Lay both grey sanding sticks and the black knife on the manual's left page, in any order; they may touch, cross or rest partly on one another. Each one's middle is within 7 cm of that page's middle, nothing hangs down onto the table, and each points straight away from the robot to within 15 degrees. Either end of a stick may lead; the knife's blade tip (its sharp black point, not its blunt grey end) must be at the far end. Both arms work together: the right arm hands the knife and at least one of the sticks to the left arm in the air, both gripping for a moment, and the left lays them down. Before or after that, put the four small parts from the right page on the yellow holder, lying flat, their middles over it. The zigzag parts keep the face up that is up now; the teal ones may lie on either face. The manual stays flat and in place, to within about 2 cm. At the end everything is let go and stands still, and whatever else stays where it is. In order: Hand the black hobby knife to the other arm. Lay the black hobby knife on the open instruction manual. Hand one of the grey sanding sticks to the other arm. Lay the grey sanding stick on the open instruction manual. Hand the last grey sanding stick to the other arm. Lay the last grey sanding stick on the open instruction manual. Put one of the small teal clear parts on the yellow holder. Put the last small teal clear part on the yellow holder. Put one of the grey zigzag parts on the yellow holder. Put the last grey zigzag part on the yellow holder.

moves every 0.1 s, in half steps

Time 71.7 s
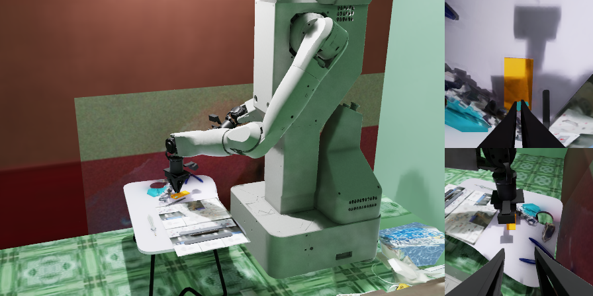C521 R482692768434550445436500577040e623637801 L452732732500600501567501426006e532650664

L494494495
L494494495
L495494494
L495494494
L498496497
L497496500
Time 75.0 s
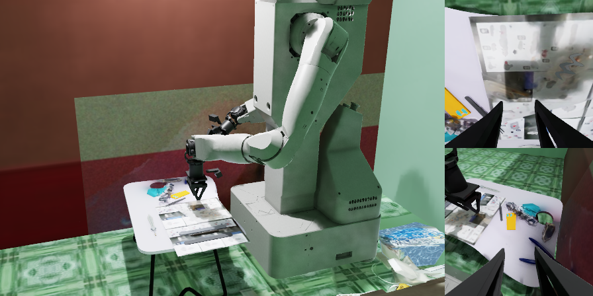C521 R482692768434550445436500577040e623637801 L475724703500600501527501404043e548646626

L553494444500524500500
L540498449500518500500
L547502446500520500500
L553512437500524500500
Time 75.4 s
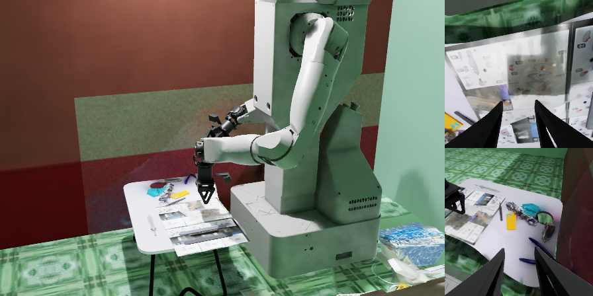C521 R482692768434550445436500577040e623637801 L484724694500600501511501401043e554642616

L538516457500516500500
L516520474
L499518496
L501516512
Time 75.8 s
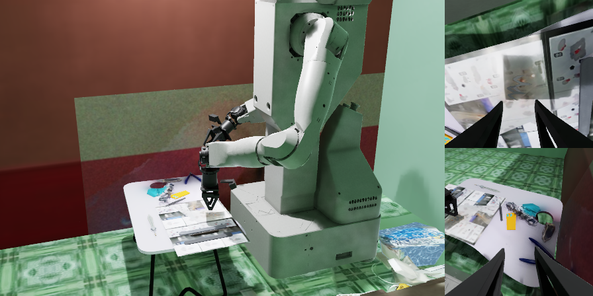C521 R482692768434550445436500577040e623637801 L487727688500600500506500400043e557640612

L501514509
L504514502
L507510503
L505504504
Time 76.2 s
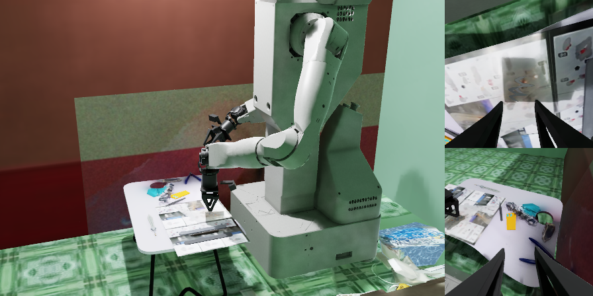C521 R482692768434550445436500577040e623637801 L487729688500600500506500400043e557640612

L504502505e493498500
L504504505
hold
L496496501
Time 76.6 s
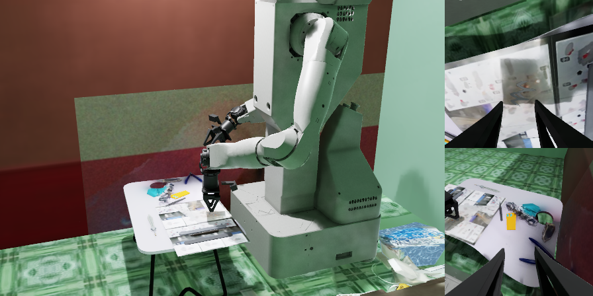C521 R482692768434550445436500577040e623637801 L488729689500600501506501400043e557640612

hold
hold
hold
L499510498500502500500
L496518498500504500500
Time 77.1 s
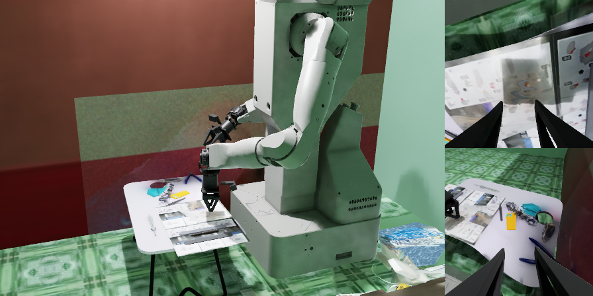C521 R482692768434550445436500577040e623637801 L488730689500600501506501400043e557640612

L496528495
L498530497497504500500
L499524498
L501516504
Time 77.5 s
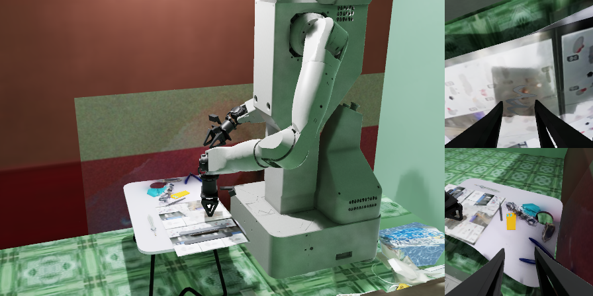C521 R482692768434550445436500577040e623637801 L487735688500600500505500400043e556641614

L501508504502502499495
L503504500500502500495
L502502499500500500490
L504502502502500499490e495494496
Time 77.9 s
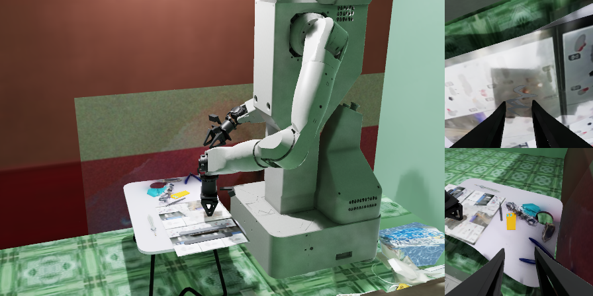C521 R482692768434550445436500577040e623637801 L487735688500600500504500400032e555641614

L503502500500500500490e495494496
L504502502500500500490
L502502499500500500490
L503502500500500500495
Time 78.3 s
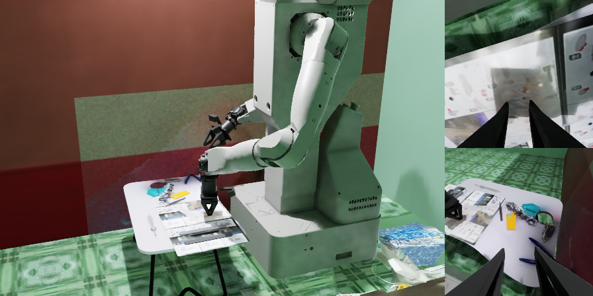C521 R482692768434550445436500577040e623637801 L487735689500600500503500400027e555640614

L503502500500500500495
L503502500500500500495
L503488500500500500505
L501474502
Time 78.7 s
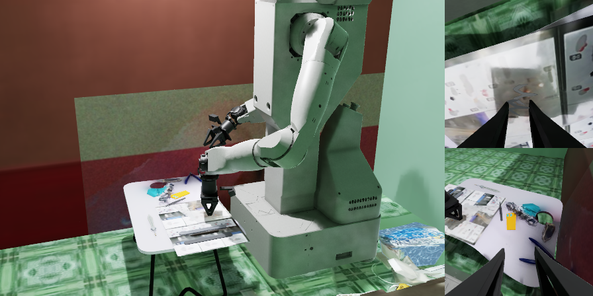C521 R482692768434550445436500577040e623637801 L487734689500600500504500400027e554641614

L483460525500490500500
L465454543500480500500
L438462575501472502500
L457480571504482502500
